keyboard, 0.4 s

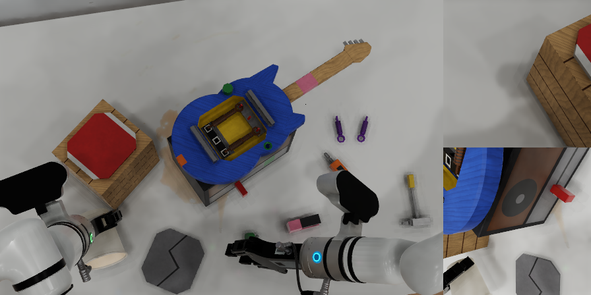R 29 949 113, -69 72 12, 67 69 -29, 25. L -204 975 166, -1 95 31, 94 -10 34, 57. Camera 1037, 0 96 29, 100 0 0

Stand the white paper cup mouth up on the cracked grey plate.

L> d38 r25 s22 i9 q39 l25 x2
